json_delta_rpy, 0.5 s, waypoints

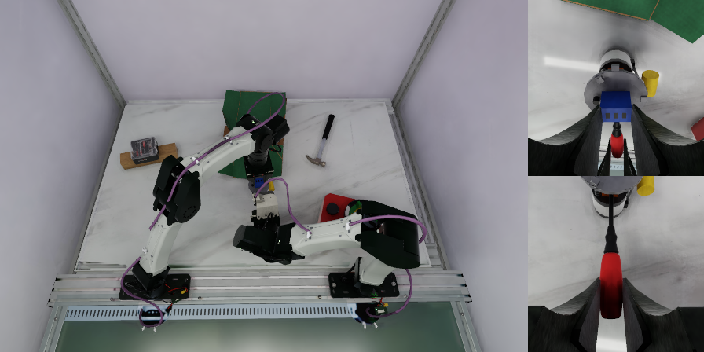R 185 -19 73, 85 11 -52, 16 -99 5, 23. L 314 2 112, 21 4 -98, 16 -99 0, 30. Camera -184 -6 960, 51 -1 -86, -1 -100 0

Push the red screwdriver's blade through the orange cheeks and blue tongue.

{"right": {"position": {"x": 17.2, "y": 4.8, "z": 1.6}, "rotation": {"roll": 1.5, "pitch": -0.9, "yaw": 0.0}, "grip": 0.00}, "left": {"position": {"x": -7.6, "y": -1.3, "z": -20.9}, "rotation": {"roll": 1.7, "pitch": 3.0, "yaw": 0.0}, "grip": 0.00}}
